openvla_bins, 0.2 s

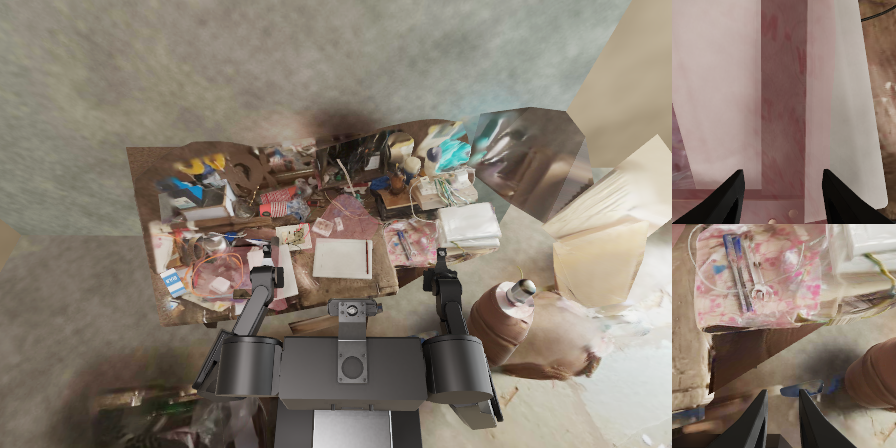R 322 165 1267, 2 -13 99, 100 1 -2, 19. L -219 190 1313, -1 21 98, 100 -5 2, 47. Camera 1275, -2 -56 -83

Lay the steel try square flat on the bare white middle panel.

128 128 128 128 128 128 50 127 128 129 128 128 128 123
